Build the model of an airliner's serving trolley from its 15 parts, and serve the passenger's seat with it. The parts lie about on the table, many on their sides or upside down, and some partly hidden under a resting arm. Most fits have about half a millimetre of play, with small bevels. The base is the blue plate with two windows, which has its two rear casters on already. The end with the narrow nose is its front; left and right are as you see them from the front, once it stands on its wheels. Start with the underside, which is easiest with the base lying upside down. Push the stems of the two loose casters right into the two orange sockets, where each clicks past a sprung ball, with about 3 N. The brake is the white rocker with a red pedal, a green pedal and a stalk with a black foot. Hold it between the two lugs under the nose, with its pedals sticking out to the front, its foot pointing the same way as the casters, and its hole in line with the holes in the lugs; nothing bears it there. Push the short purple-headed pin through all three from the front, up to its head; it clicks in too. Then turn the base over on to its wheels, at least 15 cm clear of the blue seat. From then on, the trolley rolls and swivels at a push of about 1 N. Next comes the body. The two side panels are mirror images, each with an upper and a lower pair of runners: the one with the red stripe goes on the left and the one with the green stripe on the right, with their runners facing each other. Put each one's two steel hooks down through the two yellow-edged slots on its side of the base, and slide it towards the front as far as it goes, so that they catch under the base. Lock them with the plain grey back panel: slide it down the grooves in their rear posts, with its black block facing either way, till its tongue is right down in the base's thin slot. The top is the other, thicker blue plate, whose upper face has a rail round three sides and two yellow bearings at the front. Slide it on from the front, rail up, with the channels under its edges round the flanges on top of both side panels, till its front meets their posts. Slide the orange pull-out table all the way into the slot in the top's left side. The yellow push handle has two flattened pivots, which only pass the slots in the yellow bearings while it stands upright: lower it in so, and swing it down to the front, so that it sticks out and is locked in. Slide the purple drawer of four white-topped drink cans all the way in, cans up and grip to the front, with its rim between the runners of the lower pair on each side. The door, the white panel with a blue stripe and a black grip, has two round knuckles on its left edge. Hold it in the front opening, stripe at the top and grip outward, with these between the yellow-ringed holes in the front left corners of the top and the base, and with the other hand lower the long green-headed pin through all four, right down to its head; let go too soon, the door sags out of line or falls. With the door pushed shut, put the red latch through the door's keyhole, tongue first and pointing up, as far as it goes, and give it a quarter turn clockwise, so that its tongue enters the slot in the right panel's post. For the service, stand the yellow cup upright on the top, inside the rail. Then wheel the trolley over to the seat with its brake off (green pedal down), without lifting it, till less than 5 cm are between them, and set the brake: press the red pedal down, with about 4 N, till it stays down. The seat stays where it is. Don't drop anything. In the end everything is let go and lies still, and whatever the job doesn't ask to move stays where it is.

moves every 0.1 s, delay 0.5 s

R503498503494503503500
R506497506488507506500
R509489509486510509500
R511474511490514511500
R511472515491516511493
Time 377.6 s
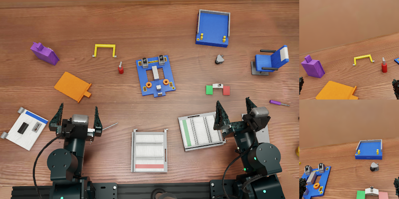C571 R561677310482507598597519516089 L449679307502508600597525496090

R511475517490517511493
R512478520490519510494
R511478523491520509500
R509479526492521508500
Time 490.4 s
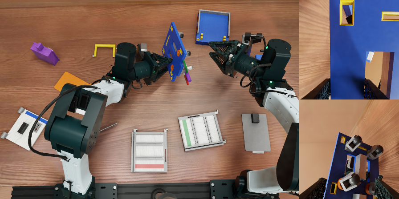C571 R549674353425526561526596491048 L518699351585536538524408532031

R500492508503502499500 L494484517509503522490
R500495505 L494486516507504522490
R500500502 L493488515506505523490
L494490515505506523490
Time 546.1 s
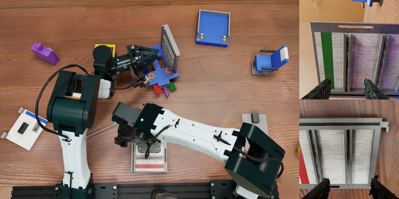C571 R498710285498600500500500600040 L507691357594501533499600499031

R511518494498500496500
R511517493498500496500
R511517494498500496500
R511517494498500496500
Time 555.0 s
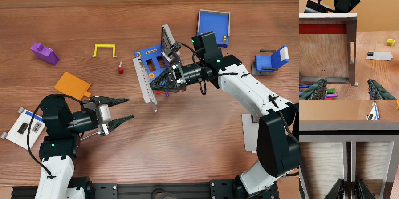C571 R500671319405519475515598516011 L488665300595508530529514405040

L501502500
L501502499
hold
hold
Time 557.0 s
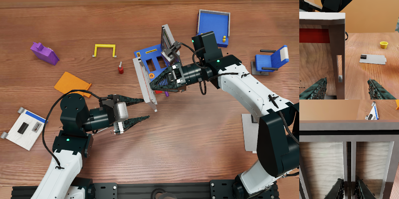C571 R500671319405519475515598516011 L499666301597508524523511403040

L499496507501496500500
L499496507501497500500
L499497506501497501500
L499497505
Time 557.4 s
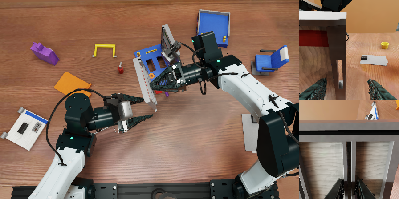C571 R500671319405519475515598516011 L501667302597508524523511403039

L499496504501498500493
L500494503502499500493
L500495502
L500494501
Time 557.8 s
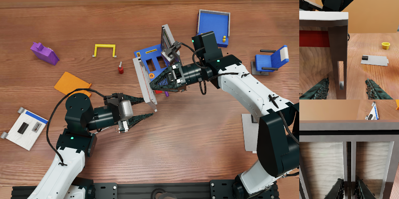C571 R500671319405519475515598516011 L501667302597508525524510403036

L500496500
L500497500
L500498500501500500492
L500498500501500500492
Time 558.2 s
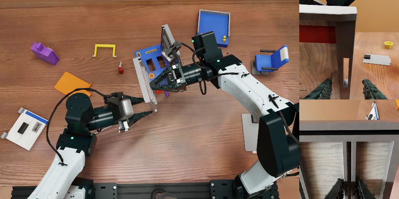C571 R500671319405519475515598516011 L501667303596509527526510404029

hold
hold
hold
hold
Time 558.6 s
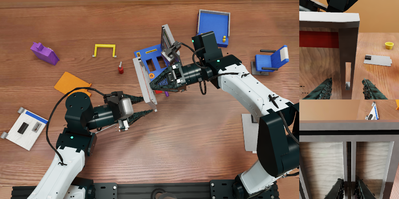C571 R500671319405519475515598516011 L501666304596509527527510404027

L500499499501501500483
L500500499501501500483
L500500499500501500494
L500500499500501500494
L500500499500500500494
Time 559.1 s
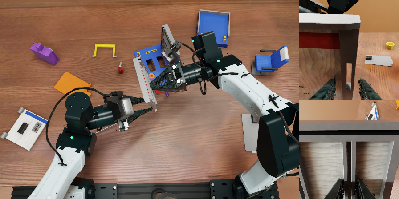C571 R500671319405519475515598516011 L501666304596509528527511404022

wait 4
R500500499500500500531
R500500499500500500531
R500500499500501500522
R501500500
R501502498
R502503496
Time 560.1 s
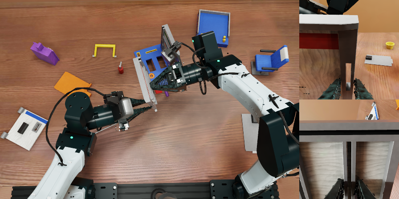C571 R500671319405519475515598516015 L501666304596509528527512404012

R502503496
R501501497
R507498500
R513496503
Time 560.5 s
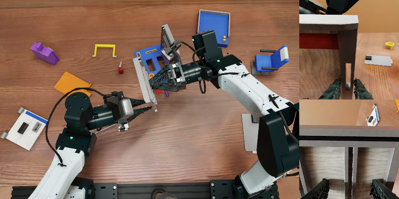C571 R500670320405518476515597517041 L501666303596509527526512404012

R517493507504500501500
R516488514510500504500
R513490516513499505500
R510496515511499505500
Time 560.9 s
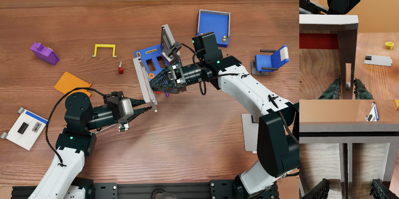C571 R501672319405519476516598513041 L501666303596509527526511404012

R508498515510499505500
R507497514508499505500
R507497514508499505500
R508497514508499504500
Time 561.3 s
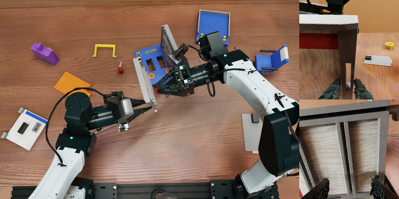C571 R506670317405521475520598506041 L501666303596509527526511404012

R506498514508500504500
R503499513509500504500
R501500511506500504500
R500500510504500503500
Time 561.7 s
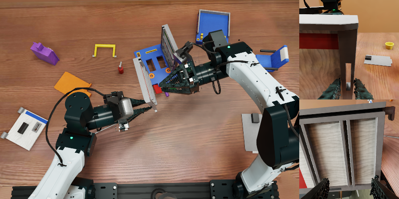C571 R509669318406521475519598508041 L501666303596509527526511404012

R500499511503500503500
R500499511502501503500
R500500508502501503500
R500500504
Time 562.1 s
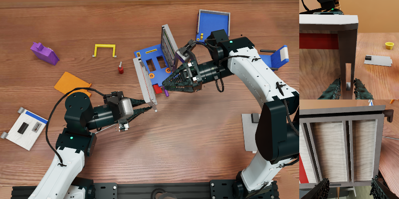C571 R511669319405521475518598512041 L501666303596509527526511404012

R500500502
hold
hold
hold
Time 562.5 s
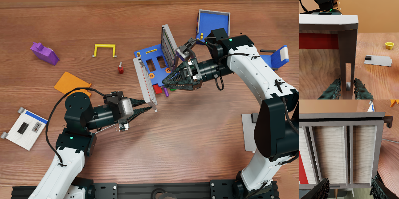C571 R511669320405520475516597515041 L501666303596509527526511404012

hold
R501504500503498495500 L499507514498499501490
R501509499506497491500 L497512528497498503490
R502515498508496488500 L496514536496497504490
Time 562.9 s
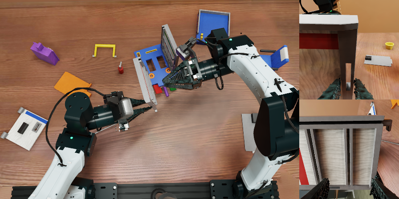C571 R511669321405518476515598515041 L501666303596509527526511404012

R503520496509496485500 L495506541500497504490
R503521496510496483500 L494504544501497504490
R503520495510497483500 L494505542501497504490
R504518495511498483500 L494506543501497504490
R504516492511498483500 L494506544501497504490
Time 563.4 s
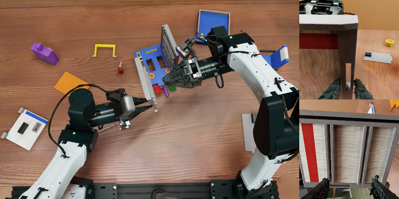C571 R511669322406522475517597518041 L501671307595512527527506404012

R504514488509499483500 L493506543500497504490
R504515486509500483495 L493508543500498504490
R505517486509501483495 L493508545500498504490
R505517486508502483500 L493508543500498504490
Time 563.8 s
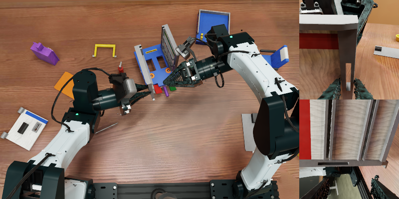C571 R513675323410536476529592528041 L501676319594518529529503404012

R506519487510504482500 L494512533501498503490
R507522488512506481500 L494516525502499502490
R509524487513508481500 L495511516
R510525488513511481500 L496502512503500500490
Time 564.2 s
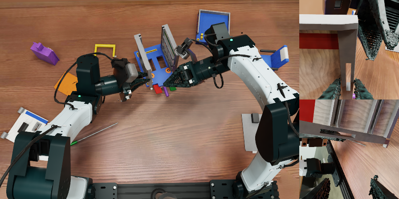C571 R513679324415550482540583540038 L500681332592523530531499405012

R511526489513513483495 L496493510505500500490
R512527490513515484495 L496492509504500499490
R513527490512517486500 L496492509504500499490
R514527491513518487500 L496492509503500499490
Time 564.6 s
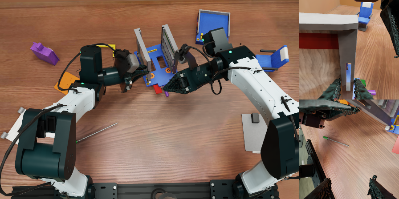C571 R514684323422562493551569551037 L499688340591528531533497406012

R514527492513519489500 L498494506
R515527493513520491500 L499497502
R516527493513522493495
R518527494512523494495
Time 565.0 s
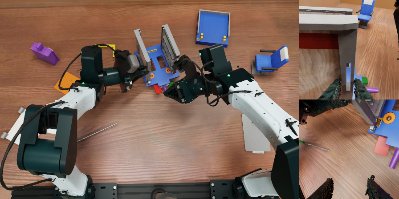C571 R515690322430570513563552558032 L499689341591528531533498406012

R519526494512524496500
R520526496512525498500
R520526495512525500500
R521526495511525501500
